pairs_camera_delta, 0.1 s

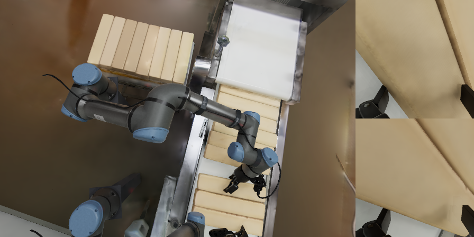R 288 553 849, 54 -11 84, 73 -44 -52, 87. L 266 355 901, -37 65 66, -52 45 -73, 88. Camera 969, 6 -19 -98

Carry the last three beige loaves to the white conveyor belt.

R: position x=-8 y=+1 z=+4 rotation rx=+0.2 ry=-0.2 rz=-0.2 grip=-1 | L: position x=+7 y=-1 z=-4 rotation rx=-0.1 ry=-0.1 rz=+0.3
